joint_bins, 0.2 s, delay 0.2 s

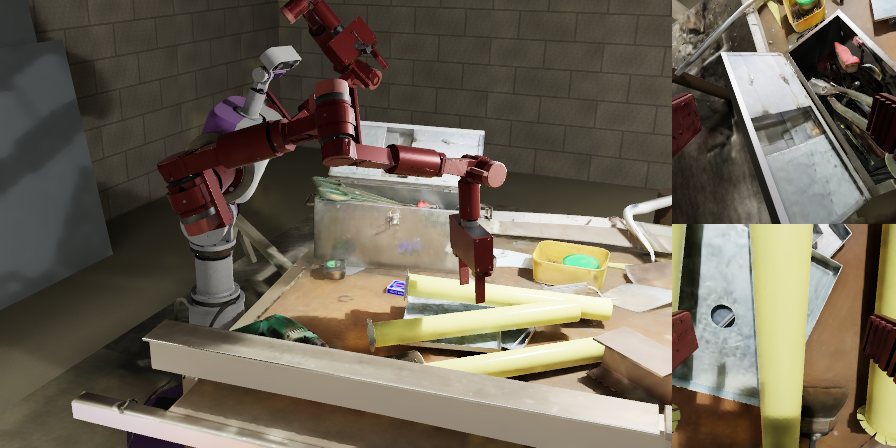R joints 43 77 -34 -60 120 71 19, 687 -241 154, 9 3 -100, 32 -95 0, 92. L joints -60 46 -44 -115 -107 128 -37, 403 403 540, 66 0 -75, -47 -78 -41, 92. Base. Head -12 49. Camera 582 -1888 904, -12 93 -34, 99 13 0

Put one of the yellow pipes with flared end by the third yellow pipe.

128 128 128 128 128 128 128 255 128 128 128 128 128 128 128 255 128 128 128 128 128
